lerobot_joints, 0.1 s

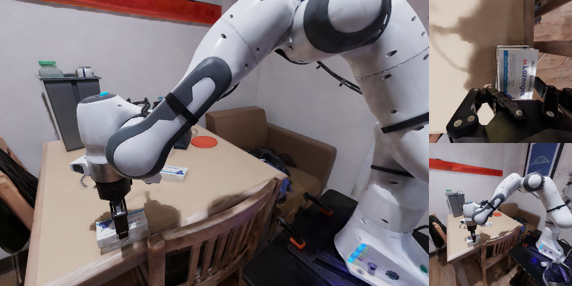R joints 33 39 16 -99 -14 136 -24, 452 494 48, 1 -1 -100, -98 18 -1, 75. Camera 15 572 481, 67 -61 -42, -65 -76 6
{"j1.pos": 33.3, "j2.pos": 38.6, "j3.pos": 15.9, "j4.pos": -99.3, "j5.pos": -14.0, "j6.pos": 135.9, "j7.pos": -24.2, "grip.pos": 85}

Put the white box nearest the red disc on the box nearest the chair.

{"j1.pos": 32.9, "j2.pos": 38.9, "j3.pos": 16.3, "j4.pos": -99.0, "j5.pos": -13.8, "j6.pos": 135.8, "j7.pos": -24.2, "grip.pos": 100}
